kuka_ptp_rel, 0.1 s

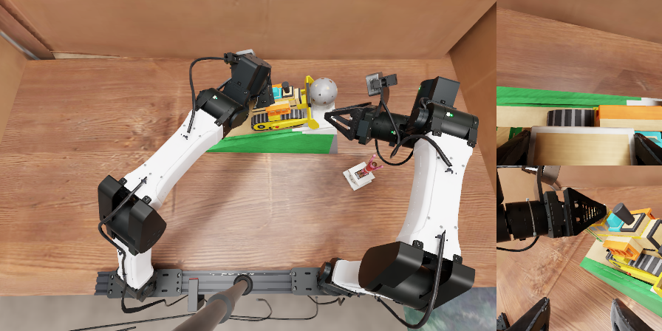R joints -22 92 89 -73 -66 -31, 352 -221 310, 46 79 -40, 53 -61 -60, 36. L joints -37 119 111 -37 -13 -37, 480 -54 224, 69 -23 -68, -2 -95 31, 63. Camera 53 -33 850, 33 0 -95, -1 -100 0

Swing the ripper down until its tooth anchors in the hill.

R: PTP_REL {A1 0.83, A2 0.55, A3 0.22, A4 1.69, A5 0.78, A6 -1.94}
L: GRIP(21.7)
